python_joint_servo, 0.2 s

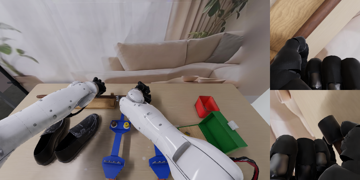R joints -46 -100 47 -37 -121 10 42, 632 -78 75, 12 -41 -91, -99 5 -15, 27, tips -12 -131 202, 7 -166 203, -4 -124 120, -5 -129 104, 21 -117 96. L joints 38 -60 -22 -62 64 5 -27, 635 214 84, 0 0 -100, 100 0 0, 0, tips 2 157 194, 11 152 180, -4 128 108, 4 136 94, 15 128 80. Camera 161 -10 622, 70 1 -72, 0 -100 -1
right.servo_j([-0.806, -1.741, 0.829, -0.646, -2.109, 0.176, 0.737])
right.gripper.move(0.027)
right.move_thumb(-0.012, -0.131, 0.202)
right.move_index(0.007, -0.166, 0.203)
right.move_middle(-0.004, -0.124, 0.120)
right.move_ring(-0.005, -0.129, 0.104)
right.move_little(0.021, -0.117, 0.096)
left.servo_j([0.663, -1.048, -0.376, -1.082, 1.116, 0.080, -0.468])
left.gripper.move(0.000)
left.move_thumb(0.002, 0.157, 0.194)
left.move_index(0.011, 0.152, 0.180)
left.move_middle(-0.004, 0.128, 0.108)
left.move_ring(0.004, 0.136, 0.094)
left.move_little(0.015, 0.128, 0.080)

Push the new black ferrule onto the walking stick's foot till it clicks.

right.servo_j([-0.805, -1.742, 0.829, -0.644, -2.109, 0.178, 0.737])
right.gripper.move(0.036)
right.move_thumb(-0.012, -0.131, 0.201)
right.move_middle(-0.004, -0.123, 0.120)
left.servo_j([0.677, -1.045, -0.369, -1.084, 1.113, 0.075, -0.471])
left.move_thumb(0.001, 0.157, 0.194)
left.move_index(0.011, 0.152, 0.181)
